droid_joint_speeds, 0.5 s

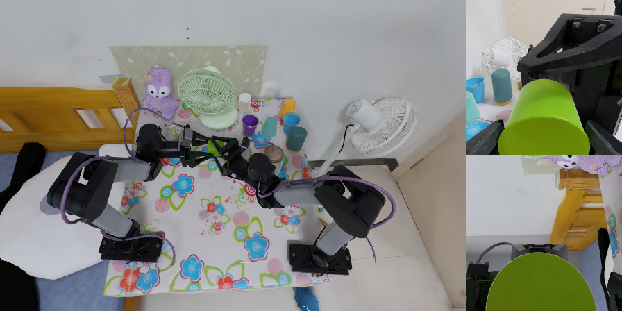R joints 53 94 35 58 1 90, 278 53 225, 62 79 -2, -1 -1 -100, 88. L joints -16 88 29 58 67 0, 274 72 228, 12 -99 -1, -99 -12 2, 54. Camera -175 -13 909, 53 1 -85, 6 -100 3

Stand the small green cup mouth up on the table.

[-0.04, -0.89, -0.38, -0.75, 0.15, -0.62, 0.00, 0.38, -0.38, 0.19, -1.23, 0.07, 0.92, 0.41]
